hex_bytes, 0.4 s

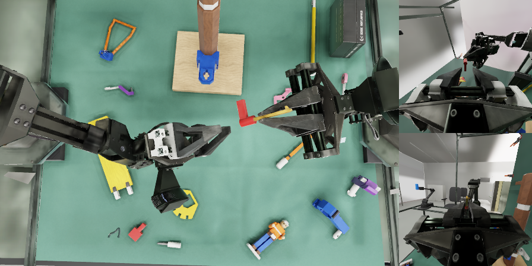R 91 481 109, -92 -35 -18, -17 -6 98, 5. L 18 539 91, 82 -56 11, 55 82 13, 30. Camera 795, -3 98 17, 100 3 0

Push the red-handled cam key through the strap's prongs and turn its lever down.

8067FD7FF800800800FBB7F88018918127F08219C0
